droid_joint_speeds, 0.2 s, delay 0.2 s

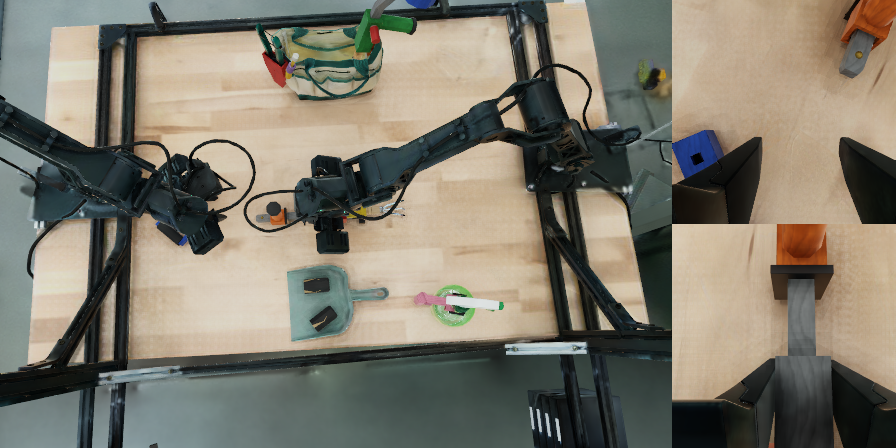R joints 12 124 84 -21 5 10, -84 46 29, -1 49 -87, 100 1 0, 26. L joints -28 65 32 -35 -17 -50, -70 233 69, 9 -44 -89, -91 -40 10, 40. Camera -319 11 986, 22 -1 -98, -6 -100 -1

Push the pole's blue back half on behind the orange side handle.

[0.00, 0.00, 0.00, 0.00, 0.00, 0.00, 1.00, -0.15, 0.06, 0.13, -0.51, -0.01, -0.72, 0.49]
